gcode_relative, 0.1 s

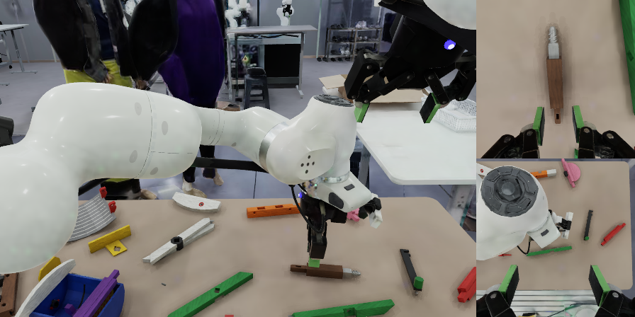R 387 -226 397, 46 3 -89, 1 -100 -3, 87. L 498 -161 54, 2 1 -100, -99 12 -2, 38. Camera -90 -28 567, 90 3 -44, 3 -100 -2

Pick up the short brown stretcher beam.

T2 G91 G1 X0.9 Y0.9 Z-7.3 A-0.4 B0.0 C-0.1 S37.5
